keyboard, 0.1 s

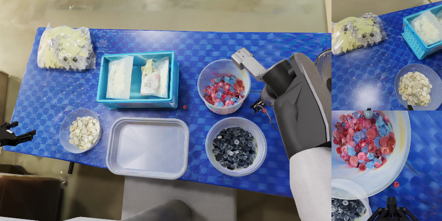R 119 785 208, -2 100 6, 87 -1 49, 0. L -619 693 151, 24 82 52, 90 1 -43, 70. Camera 869, -21 94 25, 98 22 0

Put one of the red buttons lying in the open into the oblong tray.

R> d6 f12 w1 k1 e4 l1
